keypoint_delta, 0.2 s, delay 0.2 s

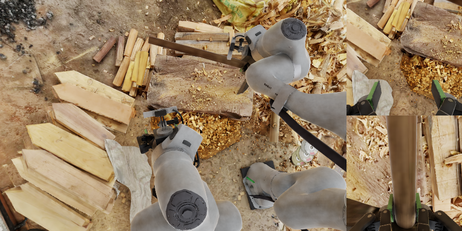R 382 842 297, 3 100 4, 22 -5 97, 35. L 20 654 21, -10 90 43, 97 -1 24, 88. Camera 1031, 9 99 9, 100 -9 0

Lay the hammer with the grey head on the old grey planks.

R512501564515497532499501463
